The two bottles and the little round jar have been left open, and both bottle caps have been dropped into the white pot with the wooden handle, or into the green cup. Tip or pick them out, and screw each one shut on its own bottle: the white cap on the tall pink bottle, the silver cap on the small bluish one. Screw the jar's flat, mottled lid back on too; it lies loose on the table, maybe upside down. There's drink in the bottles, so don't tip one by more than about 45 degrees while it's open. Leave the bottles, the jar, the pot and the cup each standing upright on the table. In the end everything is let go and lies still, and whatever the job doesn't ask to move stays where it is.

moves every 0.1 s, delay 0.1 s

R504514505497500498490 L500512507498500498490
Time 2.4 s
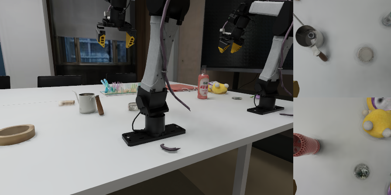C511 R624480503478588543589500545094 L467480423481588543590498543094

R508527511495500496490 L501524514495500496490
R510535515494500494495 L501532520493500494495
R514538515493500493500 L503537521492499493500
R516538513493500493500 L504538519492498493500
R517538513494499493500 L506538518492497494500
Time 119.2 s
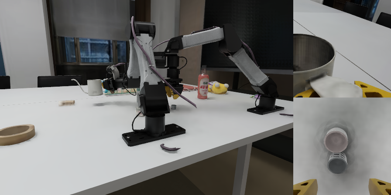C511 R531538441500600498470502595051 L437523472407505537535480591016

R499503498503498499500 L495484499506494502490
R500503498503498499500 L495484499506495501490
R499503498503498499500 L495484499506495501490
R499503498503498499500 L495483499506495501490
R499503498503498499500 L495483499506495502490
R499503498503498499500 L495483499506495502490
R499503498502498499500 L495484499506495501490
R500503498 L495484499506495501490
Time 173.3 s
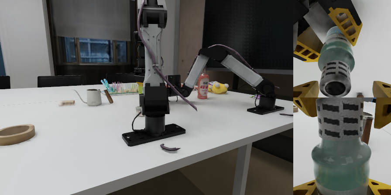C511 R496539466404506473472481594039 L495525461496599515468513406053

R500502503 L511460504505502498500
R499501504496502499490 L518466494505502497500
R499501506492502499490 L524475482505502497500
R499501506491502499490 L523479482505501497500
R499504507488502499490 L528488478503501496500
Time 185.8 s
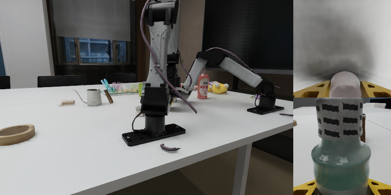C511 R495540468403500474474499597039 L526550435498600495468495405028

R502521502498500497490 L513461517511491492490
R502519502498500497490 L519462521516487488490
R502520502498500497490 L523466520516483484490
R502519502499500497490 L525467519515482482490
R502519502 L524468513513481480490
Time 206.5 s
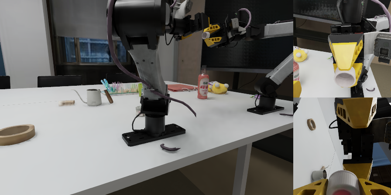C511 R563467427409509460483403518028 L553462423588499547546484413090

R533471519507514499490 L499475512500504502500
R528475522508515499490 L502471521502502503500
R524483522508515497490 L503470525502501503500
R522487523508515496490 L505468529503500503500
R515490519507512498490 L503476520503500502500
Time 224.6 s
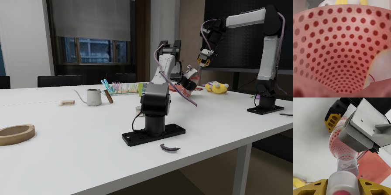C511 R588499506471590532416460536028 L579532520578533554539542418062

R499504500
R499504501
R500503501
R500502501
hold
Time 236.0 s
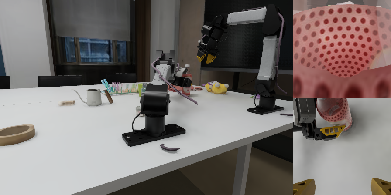C511 R590494506470590531591518537055 L573531530584525549551499414062

L495504496501506499490
L495504496501506499490
L495504496501506499490
L495504496501506499490
L495504497502505499490
L497504498501504500490
L499504498501503500490
L501503498
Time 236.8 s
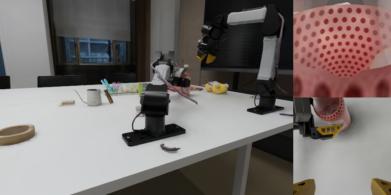C511 R590494506470590531591518537055 L572531530586523546548498412062

L501504498
L501504498
L501503498
L501504498
L501504498
L500504498
L500503498
L501503498
L501504498501501501528
L501504498501501501528
L500504498500501501517
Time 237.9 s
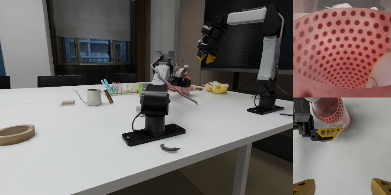C511 R590495506470590531591518537055 L572531529586523546547498412081

L500505498
L500505499
L500506499
L492503495
L484502490
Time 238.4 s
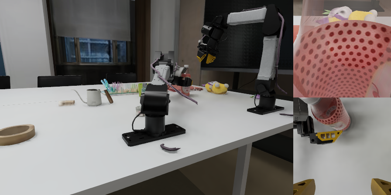C511 R590495506470590531591518537055 L572529530586521545547499412089

L469490482
L458470476
L461455478503501501500
L469452480505502500500
L486472483503502501500
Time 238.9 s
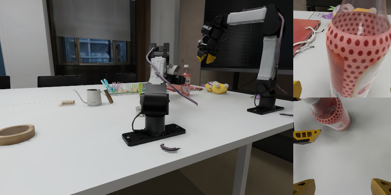C511 R590495506470590531591518537055 L557520525585522547548499413089

L497495485
L502509488497502501500
L502510490497502501500
L502508491497501501500
L502507492
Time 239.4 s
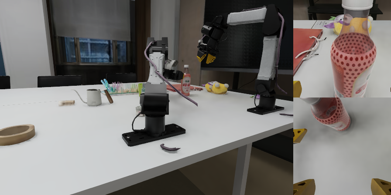C511 R590495506470590531591518537055 L556517523586521546547500412089

L502507492
L502507492
L502507492
L502506492
L502506492
L502502494
L502500495
L502500495
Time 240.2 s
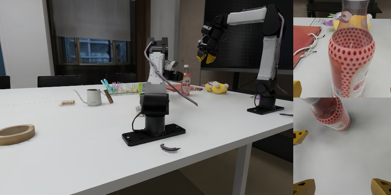C511 R590495506470590531591518537055 L556519522586522546547499412089

L502500495
L502500495
L502500495
L502500495
L502498496
L502496497
L501496499
L501498499
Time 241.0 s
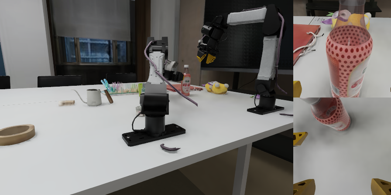C511 R590495506470590531591518537055 L556519521586523545547499412089

hold
hold
hold
hold
hold
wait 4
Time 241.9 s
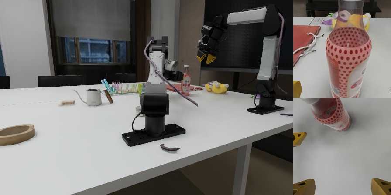C511 R590495506470590531591518537055 L556519521586523545547499412089

hold
hold
hold
hold
hold
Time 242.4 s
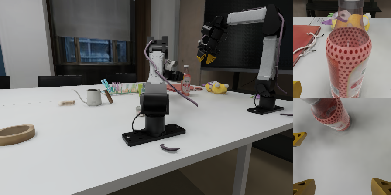C511 R590495506470590531591518537055 L556519521586523545547499412089

done
